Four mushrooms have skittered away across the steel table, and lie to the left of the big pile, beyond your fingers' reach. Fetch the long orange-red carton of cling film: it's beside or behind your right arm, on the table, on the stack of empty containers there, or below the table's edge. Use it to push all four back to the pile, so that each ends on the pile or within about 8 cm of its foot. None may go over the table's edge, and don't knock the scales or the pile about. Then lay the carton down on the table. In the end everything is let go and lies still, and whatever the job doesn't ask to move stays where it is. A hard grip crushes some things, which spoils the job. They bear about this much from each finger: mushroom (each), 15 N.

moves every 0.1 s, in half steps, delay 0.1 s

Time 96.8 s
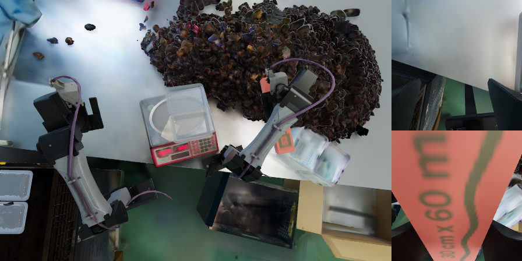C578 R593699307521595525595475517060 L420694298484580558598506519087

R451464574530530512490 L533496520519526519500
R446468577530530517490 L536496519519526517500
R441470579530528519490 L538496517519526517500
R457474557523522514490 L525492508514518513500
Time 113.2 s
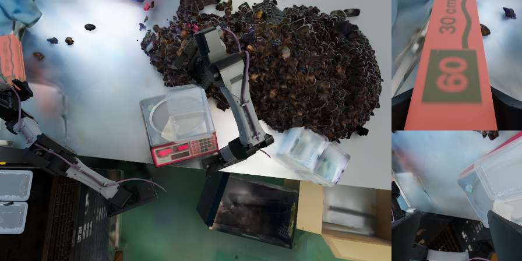C578 R503682337463581546576554465087 L324742348468524592594501533060

L492566491491500490490
L495564490491500490490
L498558489492500491490
L498554489492500493490
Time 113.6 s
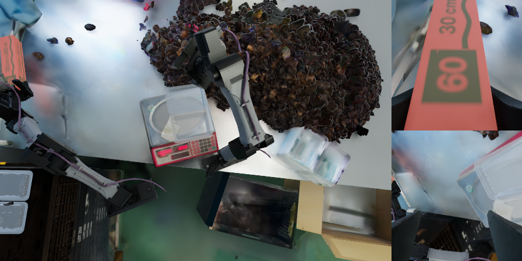C578 R503682337463581546576554465087 L323745348468524592594500533060

L498550489492500493490
L498550489492500493490
L498552487492500493490
L500548487494500494490
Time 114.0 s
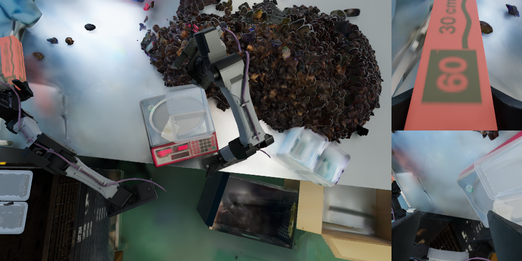C578 R503682337463581546576554465087 L323746348468525591594500533060

L501534492495502496490
L504518495
L506506500
L506500502
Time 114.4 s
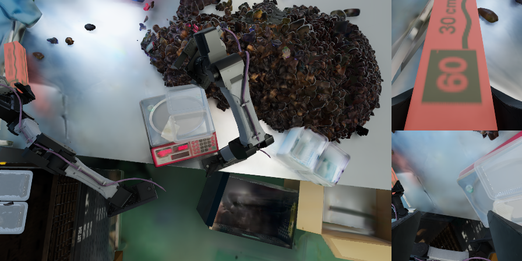C578 R503682337463581546576554465087 L322751347468528590594498533060

L506500502
L504500501
hold
hold
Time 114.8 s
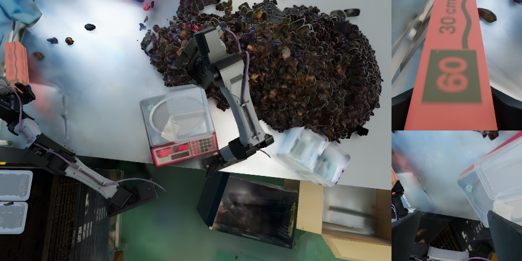C578 R503682337463581546576554465087 L323751347469528591595499532060

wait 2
L502508501
L502514501502500501490
L502518501
L503528499503500499490
L507540498
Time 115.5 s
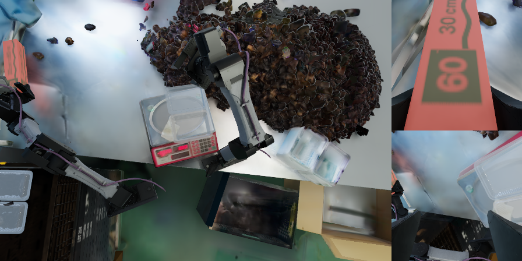C578 R503682337463581546576554465087 L322749347469526592595500532060

L508548496502498494490
L508550494500498494490
L506548494501498492490
L506546496499498491490
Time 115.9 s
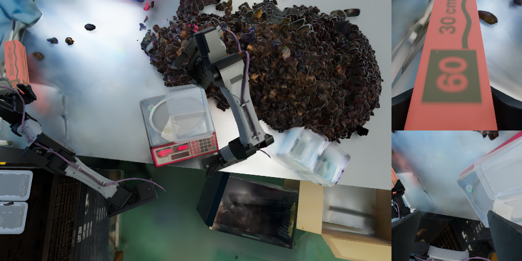C578 R503682337463581546576554465087 L322752347469524592595502532060

L506542496499498491490
L506540496498498493490
L506540496500498494490
L506540496500498494490
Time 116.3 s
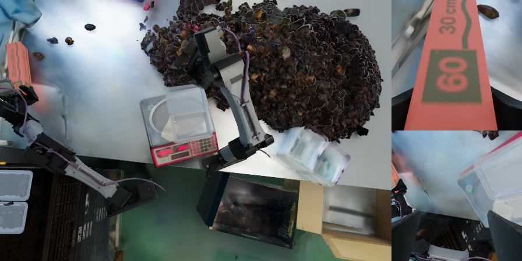C578 R503682337463581546576554465087 L322756347469524592595501532060

L506544496498498493490
L506552496499498491490
L506558496497498490490
L506568494498498489490
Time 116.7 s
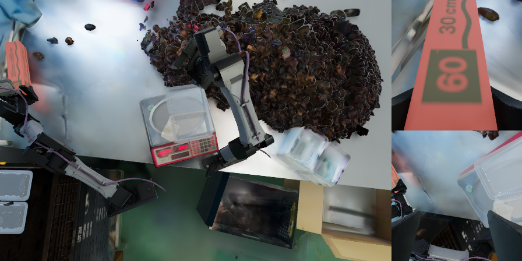C578 R503682337463581546576554465087 L322755348468522592595503532060

L509576492496498488490
L509578492496498488490
L510588491494498485490
L510596491493498485490
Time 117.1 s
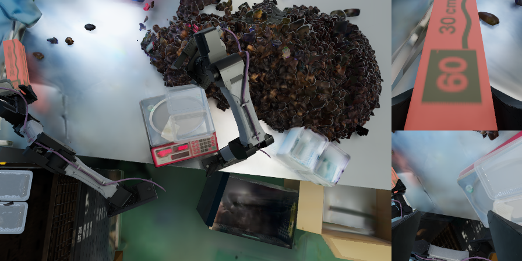C578 R503682337463581546576554465087 L322753348468520593595504532060

L511604491493498485490
L510610491491498482490
L512618489491498482490
L512624489491498482490
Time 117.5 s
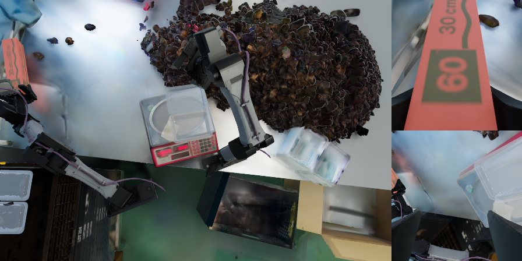C578 R503682337463581546576554465087 L321752348468518593595505532060

L512632489491498482490
L513642487490498480490
L513646487488498479490
L513648486487498476490
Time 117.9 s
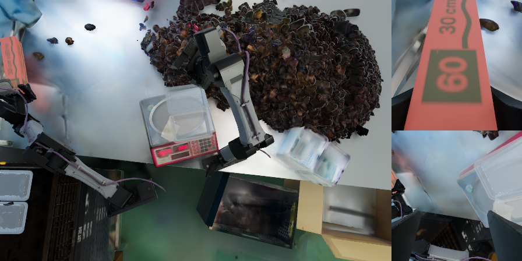C578 R503682337463581546576554465087 L321751349468516593595506531060

L513648486487496476490
L513648486487496476490
L513648486487496476490
L513648486487496476490
L513648486487496476490
L513648486487496476490
L513648486487496476490
L513648486487496476490
L513648486487496476490
L513648486487496476490
L513648486487496476490
L500500500500500500490
hold
L501504498
L501504498
L501502498
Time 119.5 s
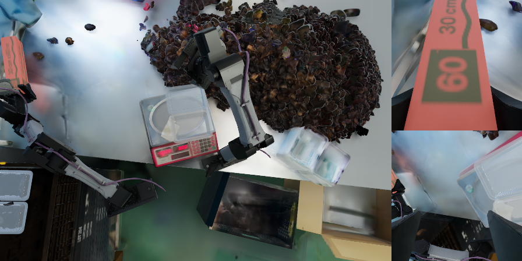C578 R503682337463581546576554465087 L322751349469516594595506531060

L501500496
L501498496
L504498495
L504496495
L504494493
L504488495
L504484493
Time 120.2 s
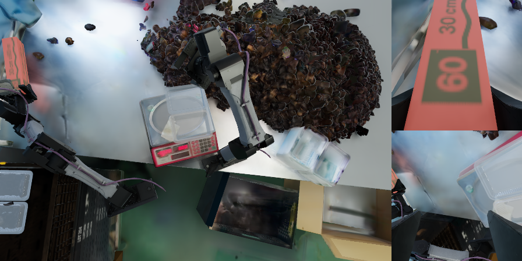C578 R503682337463581546576554465087 L322752348469517594595506530060

L504480495
L504476495
L501470496
L501468496
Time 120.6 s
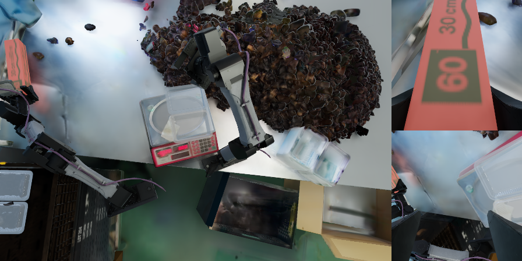C578 R503682337463581546576554465087 L323754348469518593595505530060

L501466498
L501466498
L498462499504498506490
L496456501504498506490
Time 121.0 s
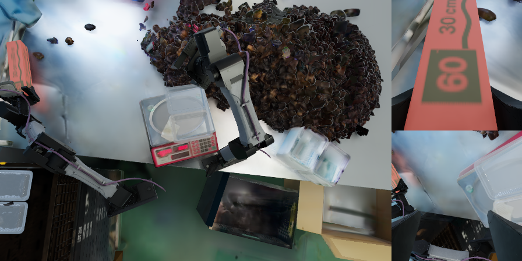C578 R503682337463581546576554465087 L323756347470520593595504530060

L495458502504498506490
L496468501
L496486501
L498504499
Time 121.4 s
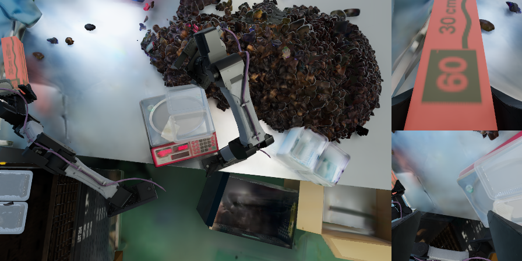C578 R503682337463581546576554465087 L323749348469516594595506530060

L498514499
L498514499
L500510500496496494490
L502506501495494490490
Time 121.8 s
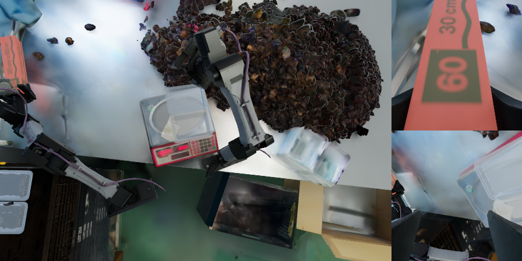C578 R503682337463581546576554465087 L323748348468516594595506531060

L515498501494486485490
L524482504494478485490
L538476507498470489490
L548474514500468494490
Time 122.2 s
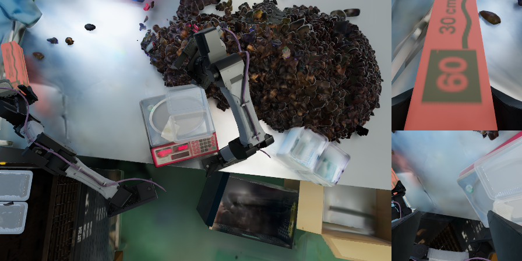C578 R503682337463581546576554465087 L324751346462523589592501539060

L546480514501470496490
L527490507501478496490
L513500498501478496490
L510504497501480498490
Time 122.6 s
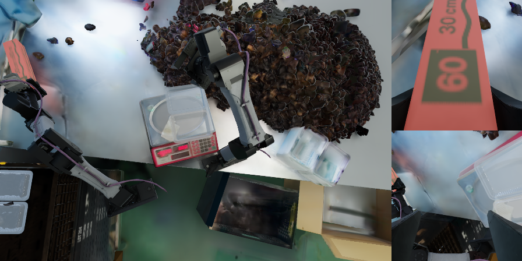C578 R503682337463581546576554465087 L332749349453524585588500548060

L510504495501480498490
L510498497502482501490
L518492504504486501490
L515494505504492501490
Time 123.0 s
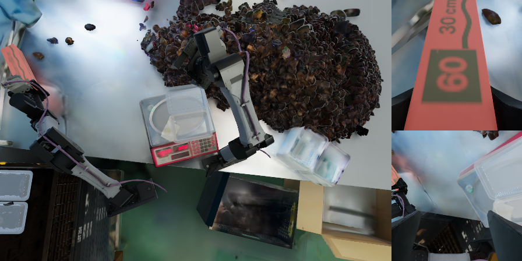C578 R503682337463581546576554465087 L333752347445526580582501557060

L513498506504494499490
L506498502
L504496501
L505496504
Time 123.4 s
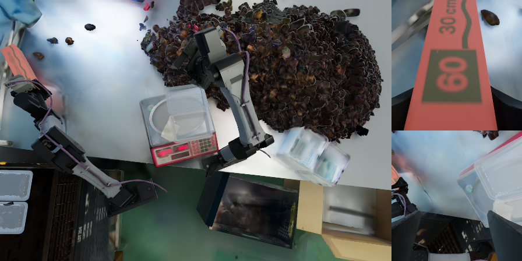C578 R503682337463581546576554465087 L334752348443525579581500558060

L505496504
L507496504
L507496504
L507496504
L505494504
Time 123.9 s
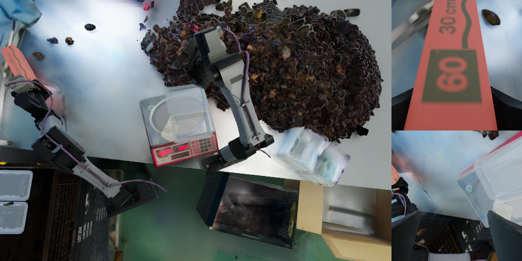C578 R503682337463581546576554465087 L334752348443525578581500559060

L501492503
L500492500
L498494499
hold
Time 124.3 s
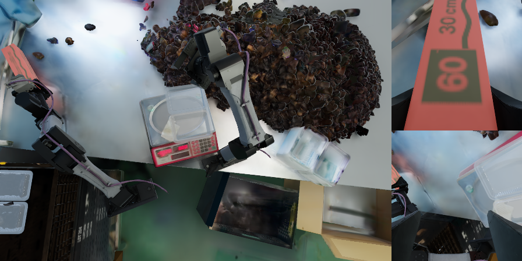C578 R503682337463581546576554465087 L335751348443524578581499559060

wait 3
L500508500
L502514501498500499490
L504518501
L506526502
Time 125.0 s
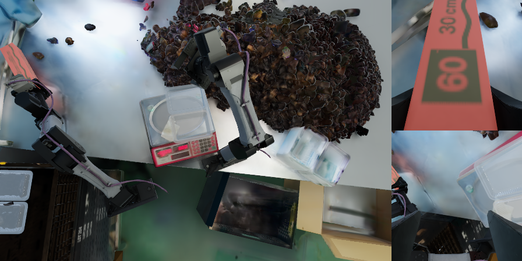C578 R503682337463581546576554465087 L335751348443523578581500559060

L508532503
L509538503495500496490
L510544501493502496490
L510550501493502496490
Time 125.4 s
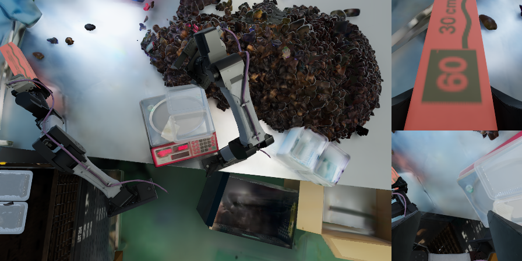C578 R503682337463581546576554465087 L335750349442522579581500559060

L509556499491502495490
L507560498491500495490
L506566500493500496490
L507570498493500496490
L507580498492502493490
